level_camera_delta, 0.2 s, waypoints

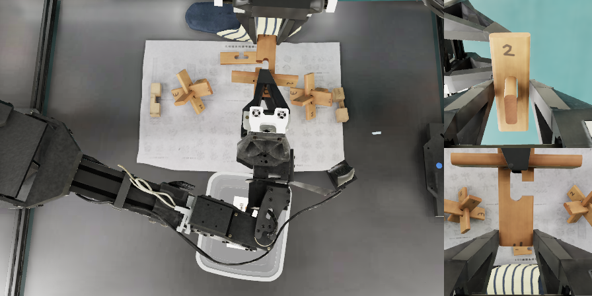R 54 508 277, -3 93 -37, -100 1 8, 27. L 50 518 208, 7 1 100, 0 100 -1, 27. Camera 790, -2 98 22, 100 2 0

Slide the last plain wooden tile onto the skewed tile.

R497498492501498501473 L498499514500497500473
